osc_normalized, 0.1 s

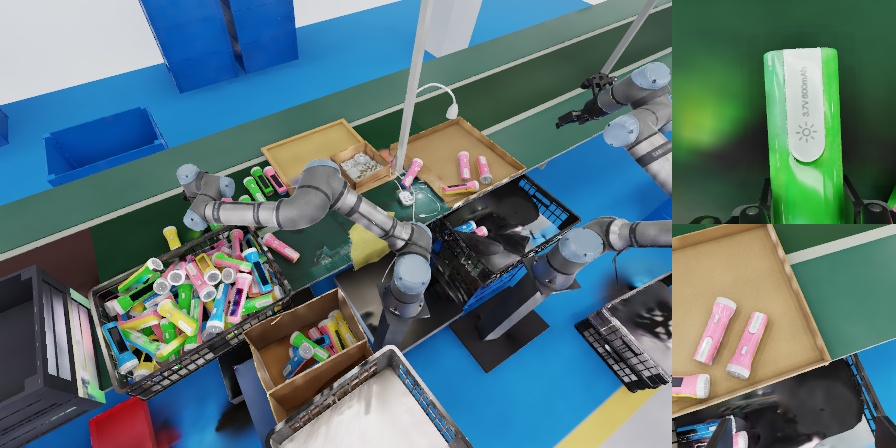R 378 -367 415, 47 -1 -88, 1 -100 2, 87. L 460 1007 32, 0 0 -100, 57 -82 0, 42. Camera -461 643 1186, 58 -11 -81, -18 -98 0

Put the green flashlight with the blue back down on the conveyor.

[0.000, 0.000, 0.000, 0.000, 0.000, 0.000, -0.99, 0.000, -0.001, -0.017, 0.000, 0.000, 0.000, 0.83]
